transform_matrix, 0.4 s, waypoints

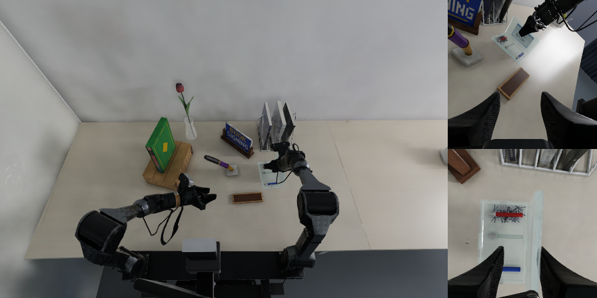R 394 -296 85, 31 3 -95, 12 -99 1, 39. L 242 17 152, 31 -86 -41, -70 -49 52, 49. Camera -100 -24 1043, 53 -2 -85, -2 -100 1
right matrix: 0.944 0.119 0.309 0.394 0.116 -0.993 0.030 -0.296 0.310 0.007 -0.951 0.085; gripper: 0.039
left matrix: 0.644 -0.702 0.305 0.242 -0.128 -0.492 -0.861 0.017 0.754 0.515 -0.407 0.152; gripper: 0.049

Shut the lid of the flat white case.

right matrix: 0.920 0.095 0.379 0.392 0.221 -0.927 -0.304 -0.264 0.322 0.363 -0.874 0.080; gripper: 0.040
left matrix: 0.644 -0.702 0.305 0.242 -0.128 -0.492 -0.861 0.017 0.754 0.515 -0.407 0.151; gripper: 0.050
